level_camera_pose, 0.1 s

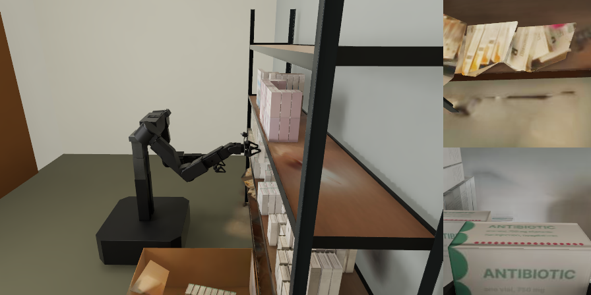R 229 627 1700, 100 1 -1, -1 0 -100, 76. L 21 992 2214, 83 55 9, 2 13 -99, 99. Base. Camera 854, 0 34 94, 100 0 0
R557657675600501499499500400076 L505748804583555509502513401099 B500500500

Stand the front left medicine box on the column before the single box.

R558657681600500500500500400071
